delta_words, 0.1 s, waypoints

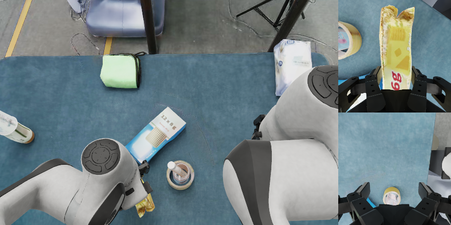R 195 572 128, 3 100 -2, 4 -2 -100, 85. L -138 762 101, 0 100 0, -86 0 -51, 49. Camera 880, -3 92 39, 100 3 0

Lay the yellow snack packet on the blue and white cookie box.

L up 4 tipaway 0 open 1
